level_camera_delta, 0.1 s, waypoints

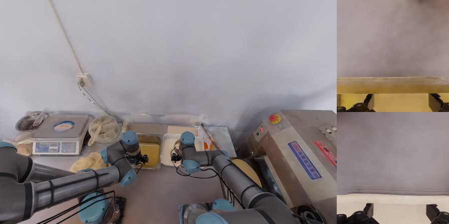R 117 916 411, 0 100 1, -99 0 11, 87. L -182 922 411, 0 100 0, -100 0 5, 88. Camera 989, 2 72 70, 100 -3 0

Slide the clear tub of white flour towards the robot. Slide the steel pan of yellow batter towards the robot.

R498504448498499500501 L498502452500500500500
